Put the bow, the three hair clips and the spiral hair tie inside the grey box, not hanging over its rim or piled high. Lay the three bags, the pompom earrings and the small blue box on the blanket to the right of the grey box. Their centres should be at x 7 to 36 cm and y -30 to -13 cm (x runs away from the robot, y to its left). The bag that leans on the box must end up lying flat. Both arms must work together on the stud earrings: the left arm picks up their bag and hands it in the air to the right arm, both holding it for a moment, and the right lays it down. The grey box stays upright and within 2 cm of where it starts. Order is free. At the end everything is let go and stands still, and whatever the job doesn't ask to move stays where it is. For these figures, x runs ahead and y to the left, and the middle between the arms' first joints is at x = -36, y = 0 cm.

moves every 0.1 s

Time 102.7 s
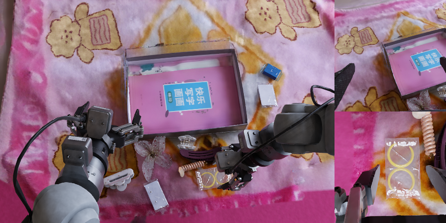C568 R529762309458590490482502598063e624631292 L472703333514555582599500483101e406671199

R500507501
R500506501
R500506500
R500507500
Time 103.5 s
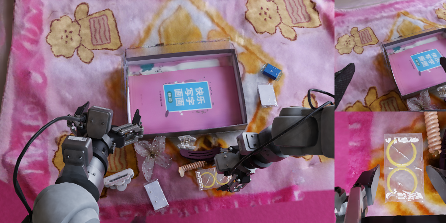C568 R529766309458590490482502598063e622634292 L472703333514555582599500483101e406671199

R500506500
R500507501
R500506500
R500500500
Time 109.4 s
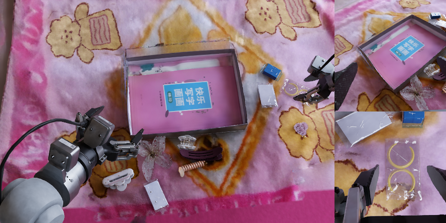C568 R590762370462590521552502585066e633639282 L477709329541556572586504449095e389646207

R496454496501493503500 L499524490499525507494
R489455485501490504500 L500524490499525506493
R482461475502488504500 L501523492500525505495
R473472462502487505500e521490475 L501523493500524505494
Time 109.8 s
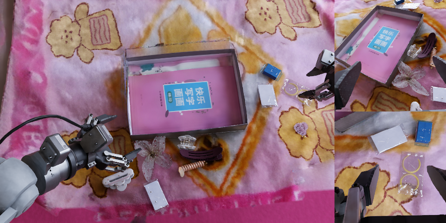C568 R587745365455588517541503591066e640629277 L479718323560560552560509420087e385639215

R470479458501487506500e519495474 L502521494500524505500
R467482456501487506500 L503520494500525505494
R468482457501487505500 L503520495500525505495
R469480457502488506500 L504519495500524504493
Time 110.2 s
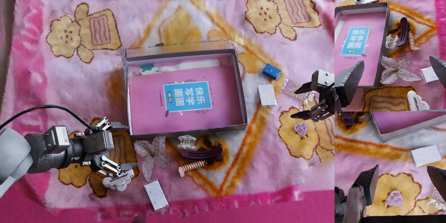C568 R575736346445583509522503598066e648626267 L481728317571566523521511403080e389650224

R470481456502488506500 L505519495500524504495
R472484457501488505495 L505519495500525504493
R472483460501488504495 L505519495500525504495
R479487470501491503495e506502486 L505519495500525504494
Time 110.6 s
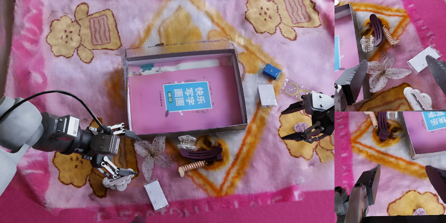C568 R566730331440580503508502600062e651624261 L483735313571570499487511401073e395660235

R484490477500493503500e505504489 L506520494500525504500
R492496488500497502500 L506520494500525504494
R497499495 L506520493500525505495e520504545
L506520493500526505493e520498546
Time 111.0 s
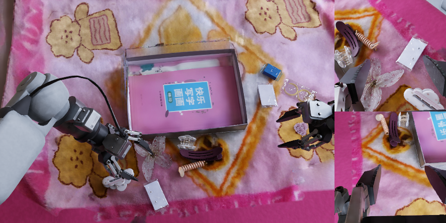C568 R562728326437578499502502600060e653625258 L485743310562574474452509413067e403667251

L504520491500527505495
L505521491499526505493
L505521491499525505495e523482550
L502519493500524505494
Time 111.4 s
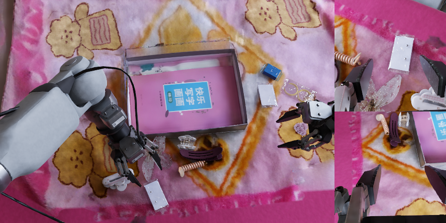C568 R562728325437578499502502600060e653625258 L488752305541577451420504440059e413664271

L500517493500522505500
L501512495500515504500e519486530
L499509497500510503500
L497504500500505502500
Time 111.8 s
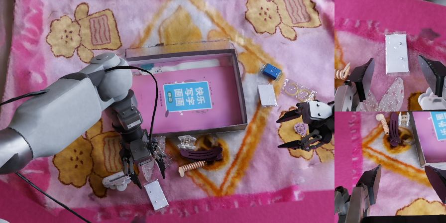C568 R562728325438578499502502600060e653625258 L489756304527578444410501457056e420660282

Le503496505
hold
hold
hold
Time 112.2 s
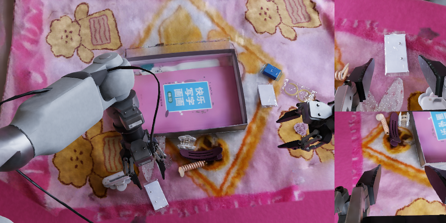C568 R562728325438578499502502600060e653625258 L489756304526578444409500458056e420659283

hold
L500503500
L500506499
L500506498
L500507496e503488511
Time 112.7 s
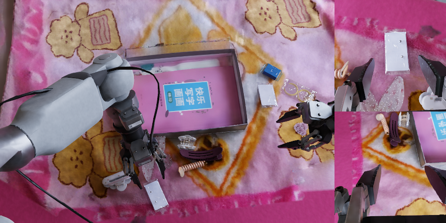C568 R562728325438578499502502600060e653625258 L489758304527578444410501457056e421659283

L500509496500501500500e504485513
L495507499
L498506499
L500507499500501500500e506493509
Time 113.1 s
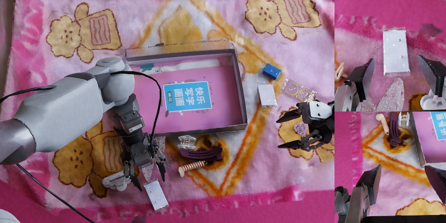C568 R562728325438578499502502600060e653625258 L489761303527578444409501458056e421655286

L500506498e507490511
L497506499
L498507500
L500506500
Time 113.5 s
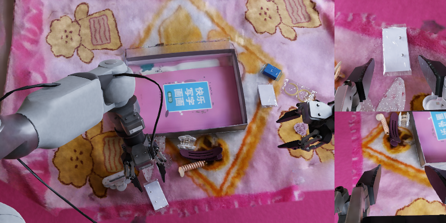C568 R562728325438578499502502600060e653625258 L489763303526579444409501459056e423653289

L500506498e506496507
L500508498e507495507
L497505499
L498505500
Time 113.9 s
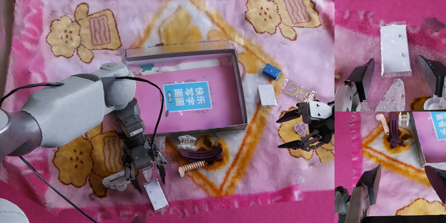C568 R562728325438578499502502600060e653625258 L489765303526579444409501459056e424652290

L500506500
L500506500
L500507498e507499505
L500508498e507499505
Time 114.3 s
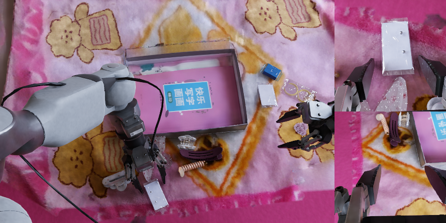C568 R562728325438578499502502600060e653625258 L489766303526578444409501459056e426652291

L498506499
L500500500
L500500500500500500500
L500500499
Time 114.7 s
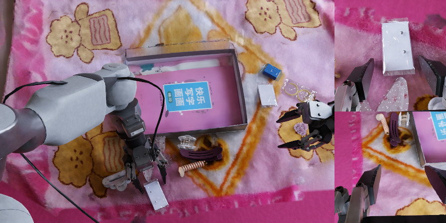C568 R562728325438578499502502600060e653625258 L489766303526578444409501459057e426651292

hold
L499499499500500500460
L499499499500500500460
L501499499500500500460
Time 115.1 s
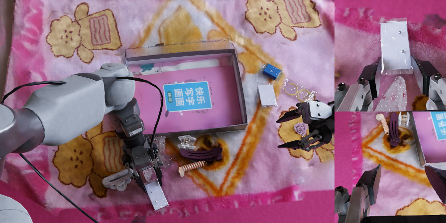C568 R562728325438578499502502600060e653625258 L489766303526578444409502459037e426651292

L501499499500500500464
L501499499500500500464
L500500500500500500464
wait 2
R490501498 L500489500
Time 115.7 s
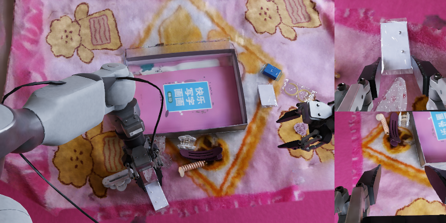C568 R561728325438578500502502600060e652626258 L489765303526578443409501459037e425650291

R480503496 L501478500
R463504492 L502467501500494500490
R454506490 L504462501500488500490
R458504489 L512461505500481500490
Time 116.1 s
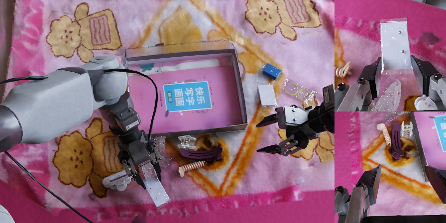C568 R548730323438578500502502600060e650628262 L489753303533578447415500447037e417644289

R467503490 L524461507501477499490
R483501496e497509504 L535472510501476499490
R493500497e499507500 L541482512500475499490
L545490512500476499490
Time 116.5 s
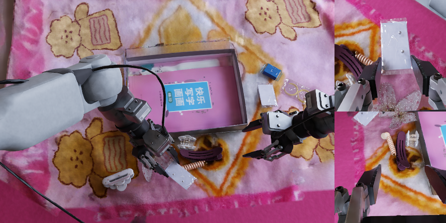C568 R542731321438578499502502600060e649630264 L503744310550579464440501420037e410640284

L544494511499476500490
L545495510499475500490
L545495510500475499490
L544494508499477499490
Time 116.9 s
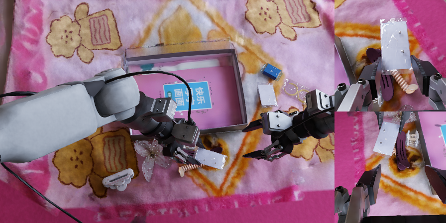C568 R542731321438578499502502600060e649630264 L520742316559579485474501403037e410643282

L542495507499478499490
L534495506500483499490
L525496500499489499490
L514498500499495500490
